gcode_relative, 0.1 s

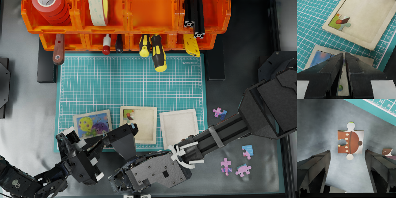R -243 -6 20, -1 0 -100, 44 -90 -1, 40. L -155 94 53, 56 -64 -53, -83 -49 -28, 0. Camera -186 -10 790, 19 -3 -98, -2 -100 3

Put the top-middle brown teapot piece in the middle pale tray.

T1 G91 G1 X0.5 Y0.1 Z-0.2 A0.0 B0.0 C0.0 S41.7
